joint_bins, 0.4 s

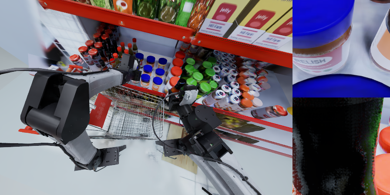R joints 21 20 14 -4 16 3, 254 -183 204, 98 7 -17, 7 -100 0, 47. L joints -25 115 76 -5 -2 -1, 486 4 86, 67 -28 -69, -39 -92 0, 66. Camera 57 1 555, 44 -10 -89, -12 -99 6

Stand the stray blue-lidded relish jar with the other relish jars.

128 128 128 128 128 128 6 128 129 127 124 128 128 67
